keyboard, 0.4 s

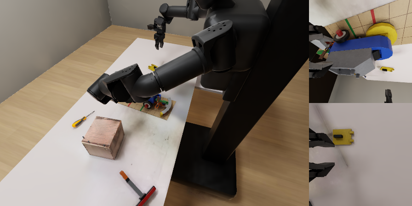R 44 679 1315, 1 100 0, 70 -1 71, 39. L -98 693 718, 59 57 58, 33 -82 47, 50. Camera 851, 0 73 68, 100 0 0

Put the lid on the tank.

R> d1 f57 s1 x1
